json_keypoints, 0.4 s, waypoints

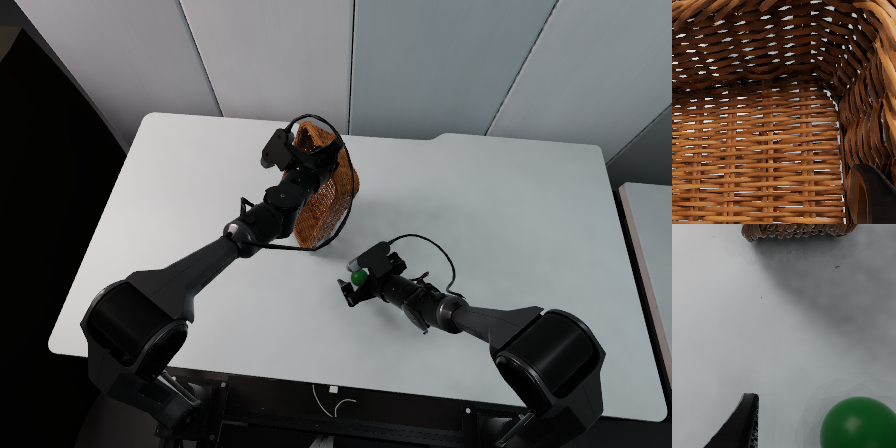R 306 -10 62, 50 50 -71, 66 -75 -6, 99. L 471 74 271, 84 -27 -47, 27 -55 79, 12. Camera 14 16 886, 44 5 -90, 10 -99 0
{"right": {"points": [246.4, -70.0, 147.6, 266.7, 34.1, 65.8, 345.2, -54.7, 58.7]}, "left": {"points": [370.2, 106.2, 327.3, 475.4, 65.1, 283.5, 466.7, 82.5, 258.1]}}

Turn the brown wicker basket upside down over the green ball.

{"right": {"points": [253.5, -91.7, 183.3, 297.0, 34.3, 169.0, 371.0, -52.1, 132.4]}, "left": {"points": [371.7, 107.7, 326.2, 474.0, 69.2, 275.7, 468.4, 80.1, 259.9]}}
